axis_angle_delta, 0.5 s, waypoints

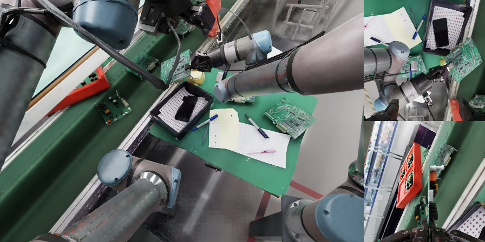R 472 188 196, -4 91 -42, 28 -39 -88, 5. L 338 122 459, 50 -16 -85, 31 95 0, 88. Camera -115 -1 750, 49 23 -84, 24 -96 -12

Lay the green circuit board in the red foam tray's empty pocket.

right position: -3.2 -15.2 0.5; rotation: 0.09 -0.33 -0.94 8.8; gripper: 0.0
left position: 0.0 0.0 0.0; rotation: 0.28 -0.77 -0.58 0.1
